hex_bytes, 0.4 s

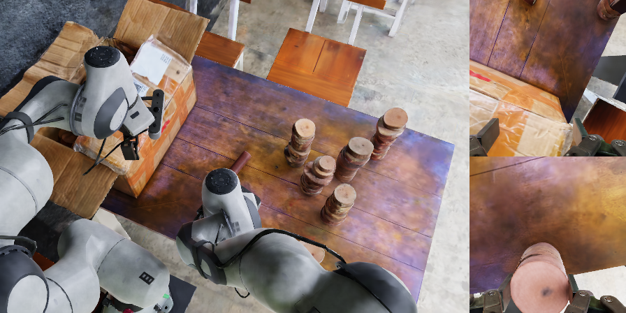R -39 1179 379, -2 100 -2, 81 1 -59, 64. L -259 1006 572, 0 100 -1, -1 -1 -100, 88. Camera 1269, 0 88 47, 100 0 0

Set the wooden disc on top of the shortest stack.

7FF7FD806805808801B95800800800800800800015
